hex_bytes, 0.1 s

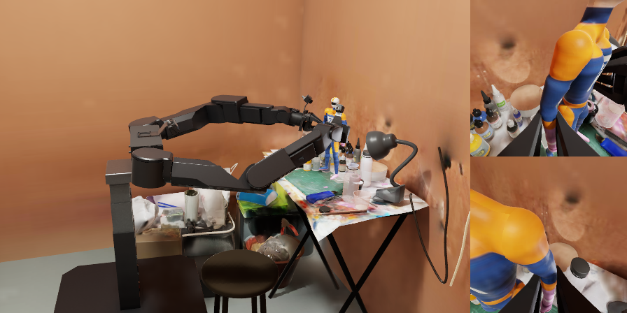R 430 545 1765, 63 24 74, 76 0 -64, 14. L 356 541 1844, 95 22 -24, -25 1 -97, 14. Base. Camera 771, 0 34 94, 100 0 0

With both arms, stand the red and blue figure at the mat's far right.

7DD8208047F17FF803FFF7DE80B8257EF8087F4FFF800800800
